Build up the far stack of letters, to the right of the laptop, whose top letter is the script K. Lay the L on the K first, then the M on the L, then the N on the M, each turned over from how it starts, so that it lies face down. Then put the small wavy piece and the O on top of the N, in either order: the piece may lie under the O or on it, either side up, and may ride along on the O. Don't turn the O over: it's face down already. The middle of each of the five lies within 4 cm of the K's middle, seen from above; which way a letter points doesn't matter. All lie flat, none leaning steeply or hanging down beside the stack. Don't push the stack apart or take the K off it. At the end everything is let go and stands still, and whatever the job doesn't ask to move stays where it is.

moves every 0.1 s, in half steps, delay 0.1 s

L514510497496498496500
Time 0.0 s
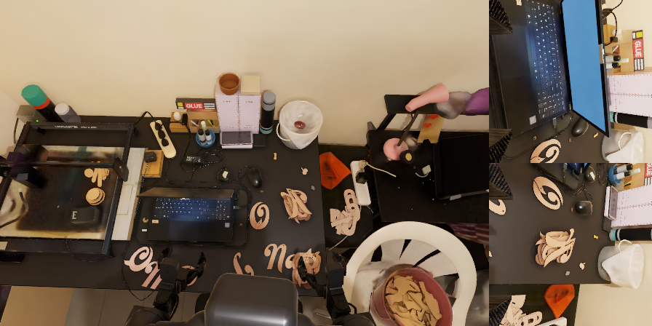C564 R562789301491559580599498513105e576716171 L448787306516557581598500480105e427718176

L528522493492496492500
L548534492487492485488e489520519
L559542491481490483488e487528525
L550534493485496487490
L550532495485494487486
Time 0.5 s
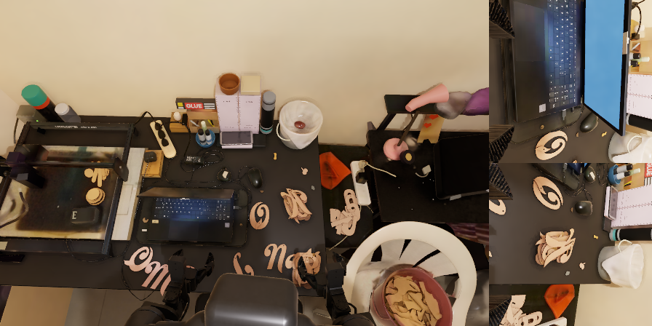C564 R562789301491559580599498513105e576716171 L457795304517564575598489486096e427722179

L555540491481492483491e507532526
L548528494485494485493e487526527
L542530494483496487489
L552536493477494483491
L556538495475492481484e524540537
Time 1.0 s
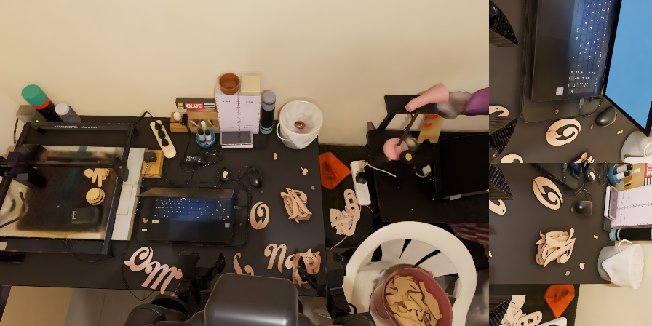C564 R562789301491559580599498513105e576716171 L468804301522573565597475495082e430729185

L550534497475490483488e514538543
L544534494475494489484
L542530496474494491489
L536526500474492493484
L532526502474492497488e525534551
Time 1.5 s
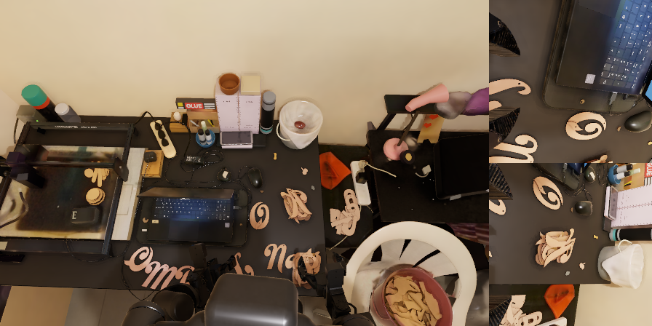C564 R562789301491559580599498513105e576716171 L480813298527584547593464510060e438738194

L528524503476492501483e517532555
L524526501476496503488
L528522499476494505488
L520522503476492509493e501524560
L522522501475492511500e497522562
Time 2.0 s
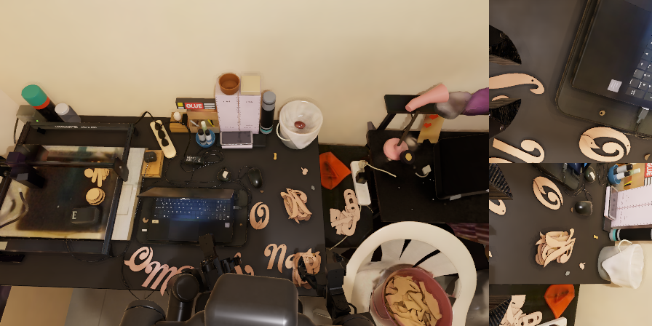C564 R562789301491559580599498513105e576716171 L486819296522593528592471525040e445745207

L516522501475494513500
L516520501475492515500
L514516503479490513500e503514556
L512510503488496507500e488508539
L504512500488496509500
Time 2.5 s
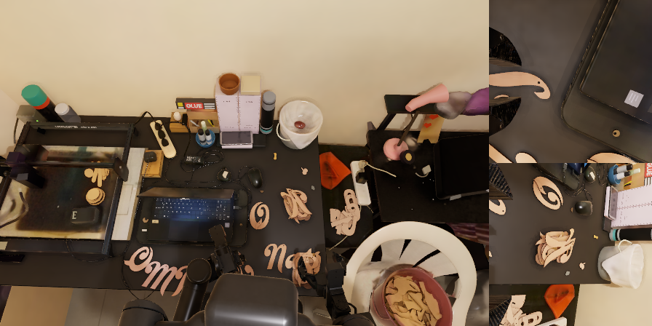C564 R562789301491559580599498513105e576716171 L489824296510599510592487536038e446749220

L502514500485494511500
L508508502488494507500e498506534
L504510504494496506500e483504529
L500514502498500508500
L500510500498500506500
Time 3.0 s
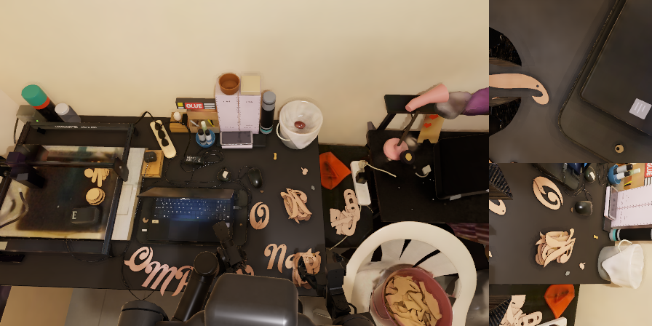C564 R562789301491559580599498513105e576716171 L490827296502600501591498541038e445750227

hold
Le483500511
Le482500509
hold
hold
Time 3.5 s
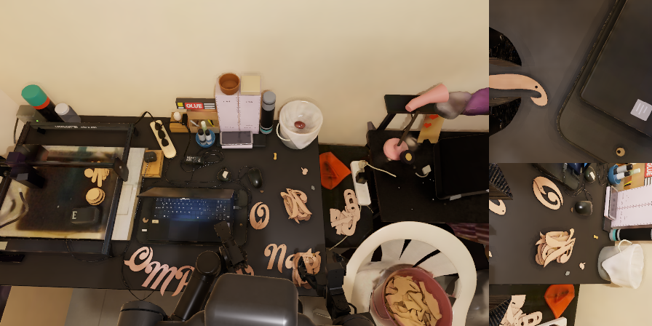C564 R562789301491559580599498513105e576716171 L490828296500600500591500541038e444750229

hold
hold
hold
hold
hold
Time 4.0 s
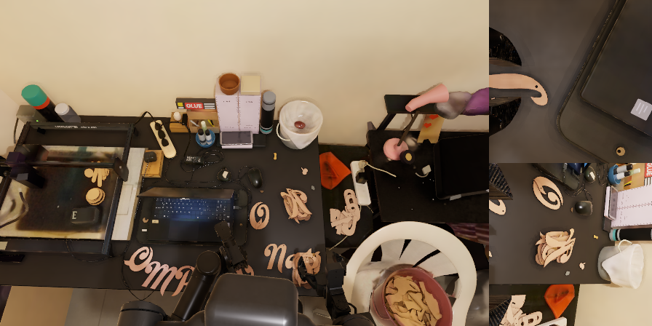C564 R562789301491559580599498513105e576716171 L490828296500600500591500542038e444750230

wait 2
L502508498
L502518496
Re534494506 L502520494e473500513
Re542492508 L502520496e465500518
L500518498
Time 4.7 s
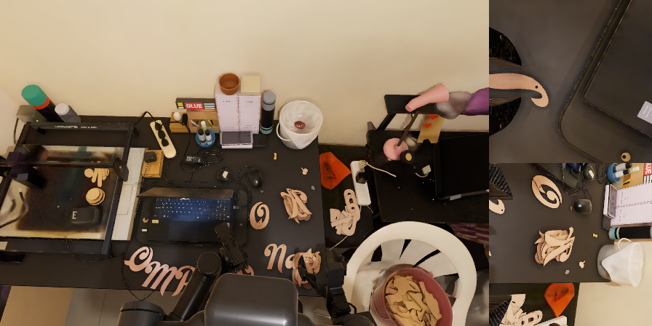C564 R563789301491559581599498512105e578716171 L490831295500600500591500542038e441750231

L504516498
L502516500
Re532494508 L500514502e471498523
Re536492510 L500510500e465496526
L498506502
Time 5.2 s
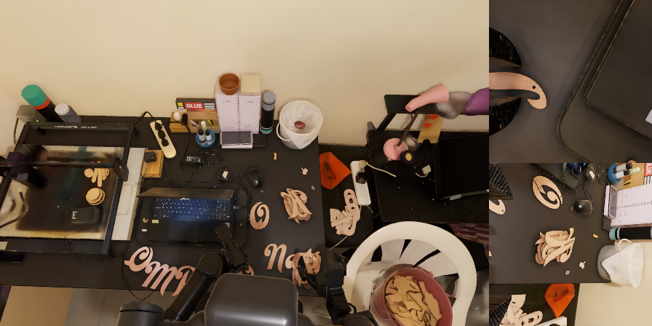C564 R562789301491559580599498513105e582715172 L490835295500600499591500542038e437750234

L504502500500502500474
L504502500500500500474
L502502500500500500480e479496515
L502502498500500500491e475496519
R486500495498498506500 L498490498500502500491
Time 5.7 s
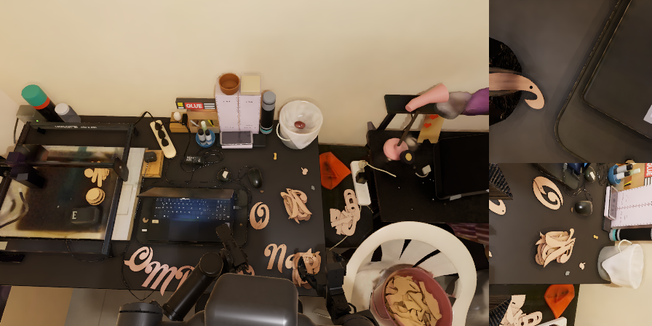C564 R562789301491559580599498513105e584715173 L490835295500600500591500542021e434750237

R471500488495498510500e512494501 L498478498500500500491
R461500486491496520500e514494503 L502470500
R457498486489492527500 L502470498500500496490
R463496488488492529500 L502470500503502486490e454490506
R467496488488492529500 L502470500505504478490e438484503
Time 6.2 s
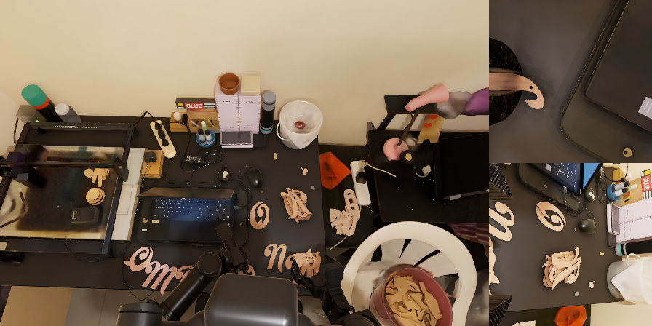C564 R553789297477562575597516516105e586714173 L491829295502600500591498541021e430749237

R465498488488492529495 L502470502507506472490
R466498490488494529495 L508468500506508466490
R465500488486494529493 L500472500506508466490
R467498488486492529495 L500470504506506466490
R466498490488492529494 L504470502506506466490
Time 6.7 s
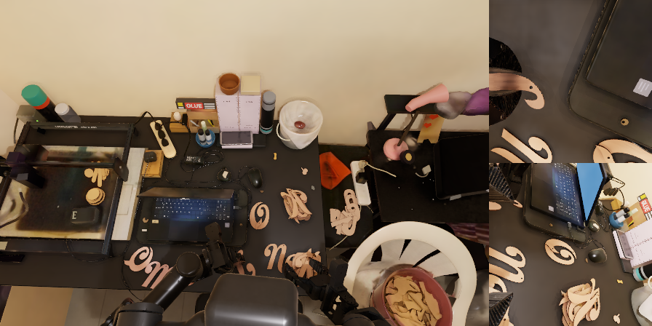C564 R542789293454560565587545519100e587716175 L492822296530595505589470533021e415744236

R468500490488492529500 L504470502508506466490
R464502490486492531494 L506472502506508464490
R464500492486494531500 L506472502506508464490
R464500494488494529494 L504474506506506466490
R462500494488492529500 L506474506506506468490
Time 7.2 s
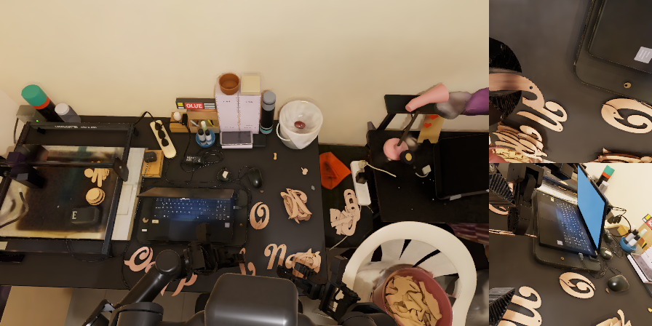C564 R532788289434551555569571517093e589721180 L495814296559580507577441524021e405739236

R460502496486492531495 L506476504506506468490
R460500500486492531500 L508474508506508466490
R464500502486492531494 L507474512506508466490
R466500502486492531500 L509474514508506466490
R470502504486492531494 L511476513508506466490
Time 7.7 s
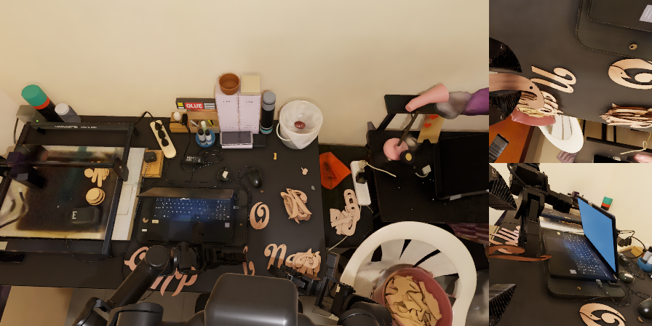C564 R522788288418535545544589511086e590728189 L499807297582557505556419515021e401736239

R472502507488492531500 L511476511506506466490
R476502509488492531500 L515474513506506466490
R476500507486492531500 L517474511506508466490
R478500509486492531500 L519474511508508464490
R480500509486492529500 L519476513508508464490
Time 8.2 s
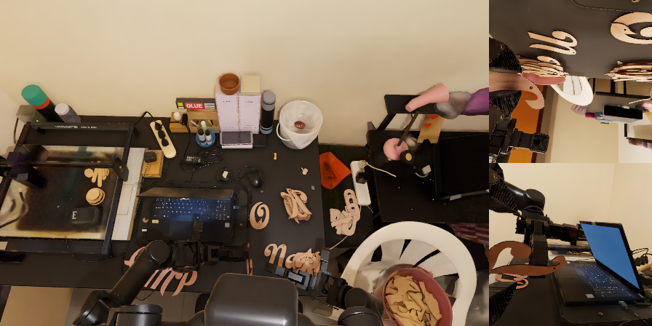C564 R515787289408514536516599502081e590735200 L502800299596529502529404507021e403737245

R490502507493494518500 L514488509503504480490
R492502508495496510500 L511488511503502484490
R490502505496498508500 L512482509505504480490
R490498505495498510500 L514484509505504480490
R492498504498498508500 L510490508503502488490
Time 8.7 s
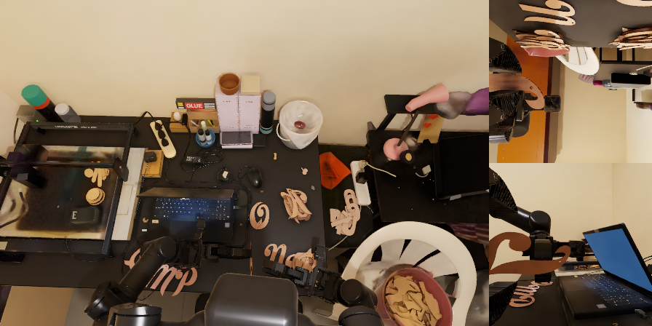C564 R512788290405503532502600496081e590739208 L505796300600509498509400502021e408739251

R494498504 L508492506502500492490
R492498504 L508488508502500492490
R490498503 L512486509502502492490
R490498503 L510486508502502492490
R494498502 L506490504
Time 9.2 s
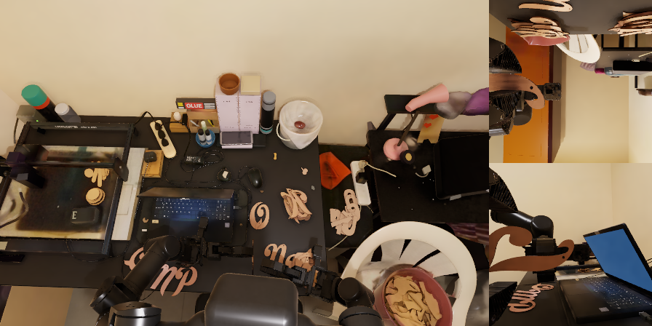C564 R510788290405501531500600495081e589740209 L507794301600501496501400501021e410740254

L502496502
L502498502
L502498504
L502498504
L502496502
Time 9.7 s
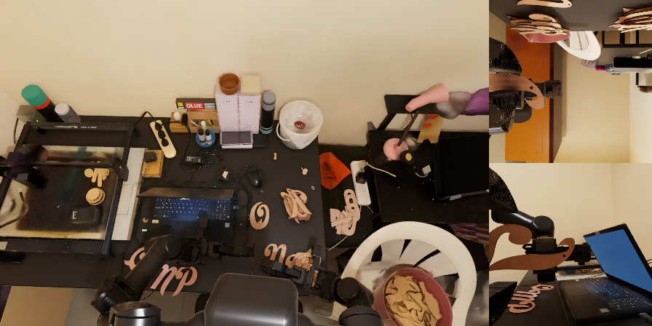C564 R510788290405501531500600495081e588740210 L507793301600500496500400501021e411740254

hold
hold
hold
hold
R492498502
R486498503498498500500
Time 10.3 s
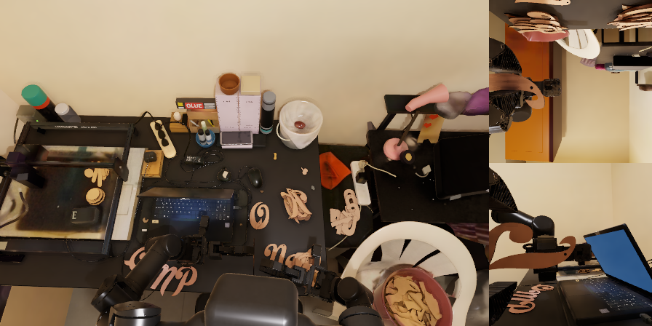C564 R510788290405501531500600495081e588740210 L507793301600499496500400500021e411740255

R490496503
R492498506
R490500503496500500500
R490500501
R492498504
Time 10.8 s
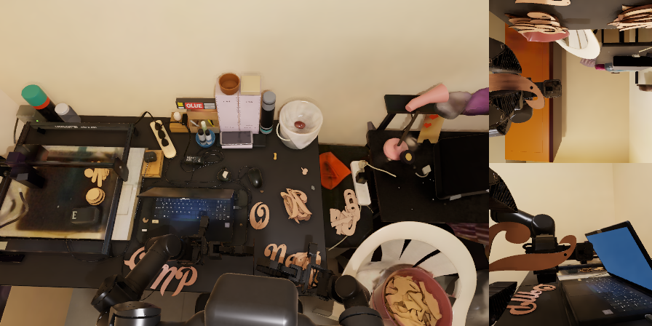C564 R506787291405502530500600493081e587741211 L507793301600500496500400500021e411740255

R490500505
R492498506
R494500502
R498500502500500500470
R498500500500500500470
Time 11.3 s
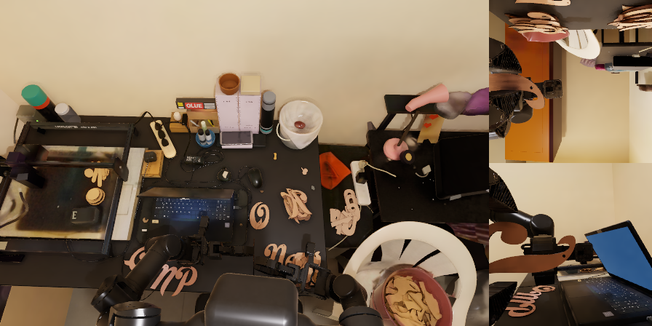C564 R505787292405502530500600493079e585742211 L507793301600500496500400500021e411740255

R500500500500500500476
R500500500500500502491
R500500500500500502491
R500498500500500500491
hold
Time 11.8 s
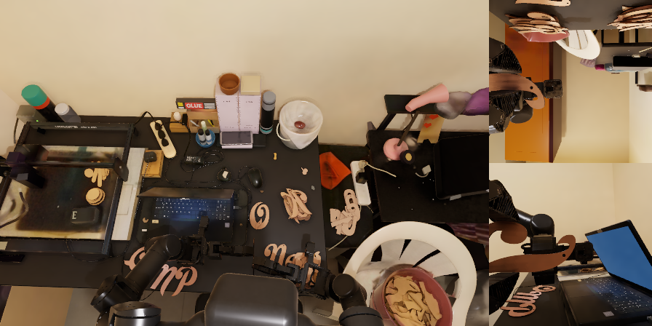C564 R504787292404502530500600493061e585742211 L507793301600500496500400500021e411740255

hold
hold
hold
L500500500500500500517
L500500500500500500517
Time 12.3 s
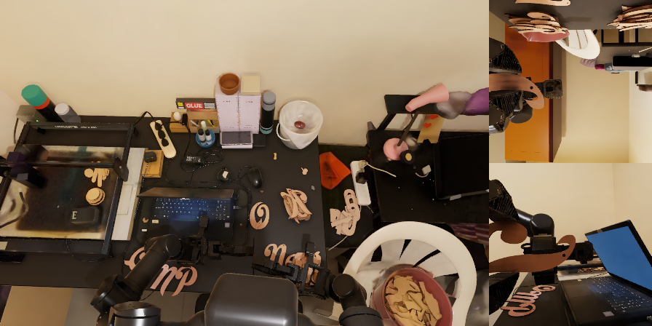C564 R504787292405502530500600493061e585742211 L507793301600500496500400500022e411740255

L500500500500500500514
L498500500500500500506
R520504499 L480500501
R538504500 L464500502
R557510515500500492490 L440506501502500506500
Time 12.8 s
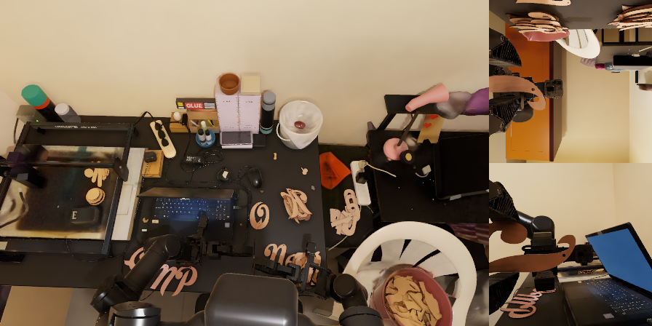C564 R506787292404502529500600494061e586742212 L505793301600499496499400500037e410739254

R563512529501498486490 L428510496503502512500
R556510535501500486490 L436508497503504510500
R546512548503500484490 L438508495505504512500
R539518558501498482490 L434512491507504516500
R543516570503498480490 L426518488507504520500
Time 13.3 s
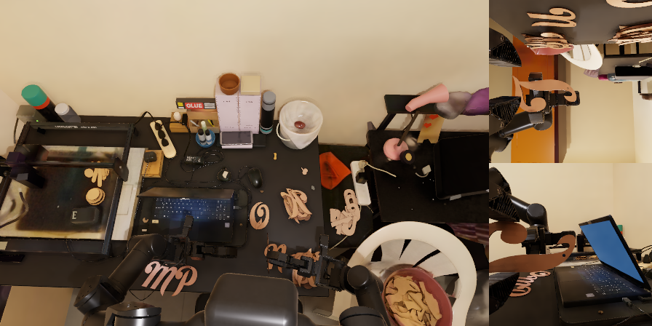C564 R519790299405512528511599494061e592740217 L490795300599509493509400497037e401734254

R530508550503500488490 L452512492503504512500
R528510547503498488490 L452510494503504512500
R533518554501498482490 L440514491505504516500
R541518570503498478490 L425518488507504520500e469474482
R528510547503500488490 L452512492505504512500e483486485
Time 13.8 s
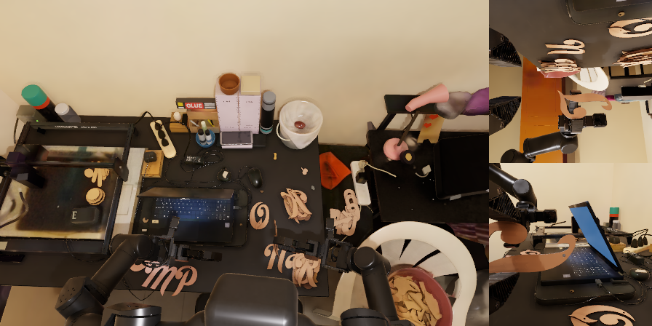C564 R527794312407525527525597495061e595740229 L475799297597524490523403492037e393727252

R526510545503498488490e520488543 L452508494503504512500
R530518550501498482490e519484551 L440512491505504516500
R539516564503498478490 L425518488507504520500
R522508543501498488490 L452510492505504512500
R522510539501498486490 L452510492505504512500
